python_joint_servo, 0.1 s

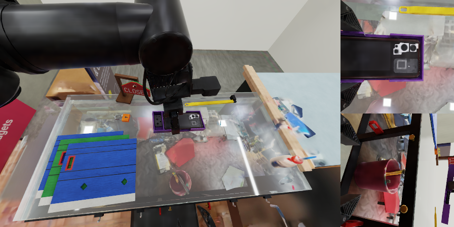R joints 21 -43 81 -91 4 -37 -66, 66 -75 68, 88 33 -33, 35 -94 0, 84. L joints 88 165 92 -101 77 84 -10, 374 -33 223, -1 -12 -99, -100 -6 1, 84. Camera 164 26 656, 50 -10 -86, -8 -99 7
right.servo_j([0.358, -0.756, 1.409, -1.581, 0.078, -0.641, -1.145])
right.gripper.move(0.084)
left.servo_j([1.543, 2.881, 1.603, -1.756, 1.344, 1.467, -0.176])
left.gripper.move(0.084)

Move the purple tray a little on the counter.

right.servo_j([0.388, -0.785, 1.431, -1.556, 0.124, -0.683, -1.165])
right.gripper.move(0.080)
left.servo_j([1.586, 2.896, 1.686, -1.709, 1.478, 1.550, -0.008])
left.gripper.move(0.073)
